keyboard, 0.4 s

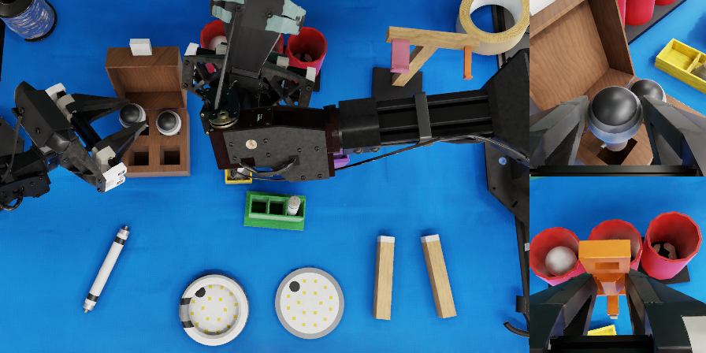R 12 577 266, 14 65 75, 98 1 -19, 17. L -167 657 205, 72 39 58, 63 -1 -78, 35. Camera 757, 4 98 17, 100 -4 0

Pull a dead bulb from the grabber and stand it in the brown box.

R> x17 L> a3 f8 w1 i1 j2 x35
